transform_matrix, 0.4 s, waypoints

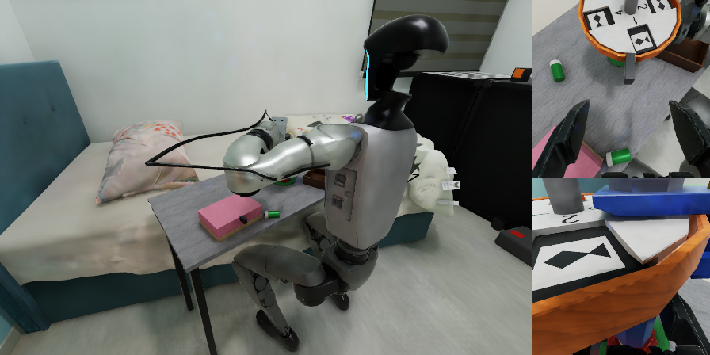R 353 -32 181, 73 68 -5, 68 -73 2, 40. L 234 83 255, 53 -54 -65, -72 -69 -1, 79. Camera -272 501 563, 70 -51 -49, -59 -81 0
right matrix: 0.025 0.681 0.732 0.353 0.052 -0.732 0.679 -0.032 0.998 0.020 -0.054 0.181; gripper: 0.040
left matrix: 0.448 -0.721 0.529 0.234 -0.473 -0.693 -0.544 0.083 0.759 -0.006 -0.651 0.255; gripper: 0.079

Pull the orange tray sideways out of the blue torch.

right matrix: 0.026 0.680 0.732 0.353 0.052 -0.732 0.679 -0.032 0.998 0.021 -0.055 0.181; gripper: 0.000
left matrix: 0.452 -0.714 0.535 0.244 -0.458 -0.701 -0.547 0.077 0.766 0.002 -0.643 0.253
